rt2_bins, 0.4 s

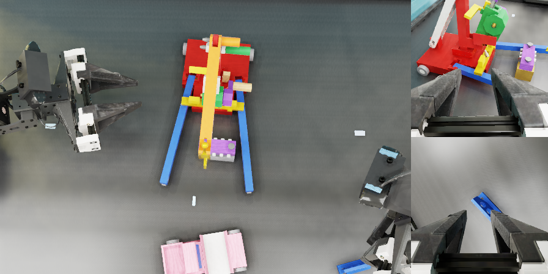R -114 -230 104, -14 39 -91, 82 -47 -33, 26. L 110 120 102, 24 -96 -16, -97 -24 2, 31. Camera -149 -10 780, 27 2 -96, 3 -100 -1

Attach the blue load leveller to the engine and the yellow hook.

0 125 114 121 139 101 179 135 128 128 128 128 128 128 111
